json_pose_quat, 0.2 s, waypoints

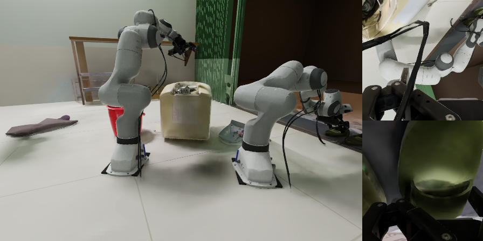R 508 -1023 24, 23 -48 -85, 90 44 0, 76. L 534 24 532, -40 -70 -59, 69 -66 31, 88. Camera -761 -46 485, 94 11 -32, 12 -99 0
{"right": {"position": [0.508, -1.023, 0.024], "rotation": [0.234, 0.509, 0.815, -0.146], "gripper": 0.076}, "left": {"position": [0.534, 0.024, 0.532], "rotation": [0.299, 0.844, 0.286, -0.341], "gripper": 0.088}}

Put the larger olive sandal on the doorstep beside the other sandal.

{"right": {"position": [0.505, -1.017, 0.034], "rotation": [0.233, 0.509, 0.815, -0.146], "gripper": 0.088}, "left": {"position": [0.534, 0.023, 0.532], "rotation": [0.299, 0.844, 0.286, -0.342], "gripper": 0.087}}
